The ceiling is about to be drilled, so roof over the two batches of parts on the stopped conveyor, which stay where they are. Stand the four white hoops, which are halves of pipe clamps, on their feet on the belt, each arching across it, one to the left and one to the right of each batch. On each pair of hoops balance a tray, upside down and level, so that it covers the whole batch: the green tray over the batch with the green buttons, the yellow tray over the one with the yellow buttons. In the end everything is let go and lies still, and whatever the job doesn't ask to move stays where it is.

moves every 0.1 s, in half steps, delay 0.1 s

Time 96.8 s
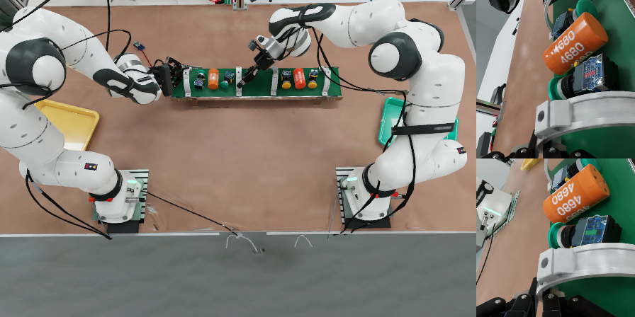C573 R499739406429549450498571571019e610635367 L442737427570545555500578437019e381605336

R502498496500498500516 L500500500500500500516
R504490496
R504488500
R506488499
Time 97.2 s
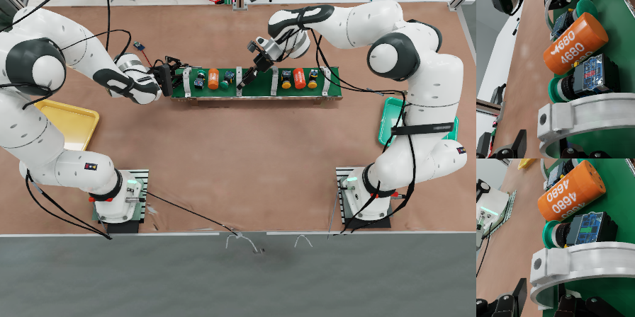C573 R499740406429549450498570571036e610636367 L442737427570545555500578437036e381605336

R506490497
R507492495
R507492495
R509494495
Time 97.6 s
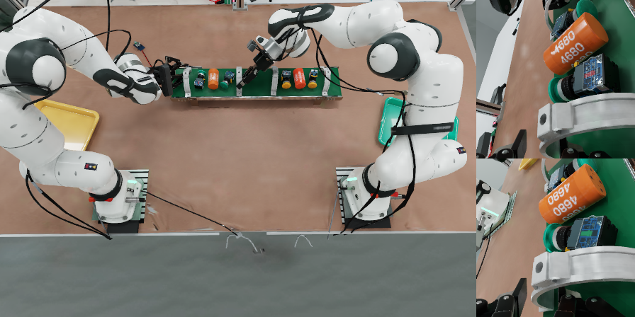C573 R498739405429549450498570571036e610635367 L442737427570545555500578437036e381605336

R508494497
R529492507 L491494489
R552488518 L480486476
R570470525493500489490 L469478469502502498500
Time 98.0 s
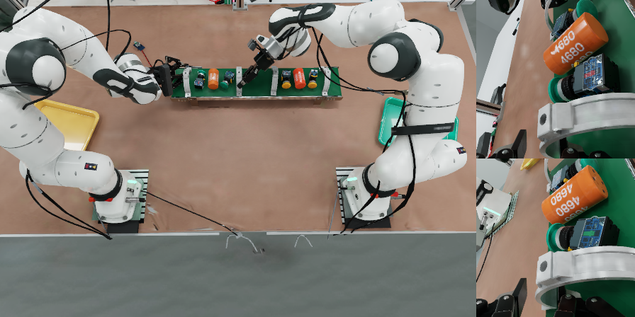C573 R500738407429548449498571571036e611634367 L441738427570546555500578437036e381605335

R578456528486498482490 L462466460
R570450525484498478490 L460460460504504496500
R563442517481500474500 L458452457509510495500
R559440508481500470500 L458446457513514491500
